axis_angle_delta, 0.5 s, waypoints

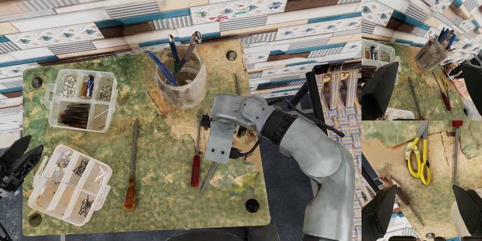R 306 -39 81, -2 3 -100, 34 94 3, 67. L 279 347 232, 76 -63 -16, -43 -67 60, 72. Camera 148 -9 848, 24 9 -97, -7 -99 -11

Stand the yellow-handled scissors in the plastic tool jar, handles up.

right position: -0.1 -0.1 -1.1; rotation: -0.38 0.50 -0.78 2.6; gripper: 6.8
left position: 0.0 0.0 0.0
